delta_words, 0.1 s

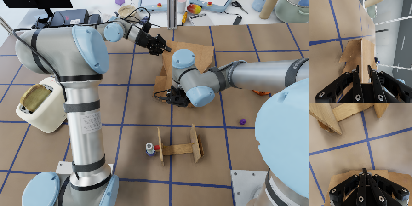R 62 744 412, 0 100 0, -96 0 28, 1. L 15 672 692, 87 43 -25, 41 -90 -13, 32. Camera 775, -7 87 49, 100 8 0

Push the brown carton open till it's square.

R right 1 down 3 away 1 tipaway 0 close 1 L right 4 down 4 near 2 tipaway 0 open 1
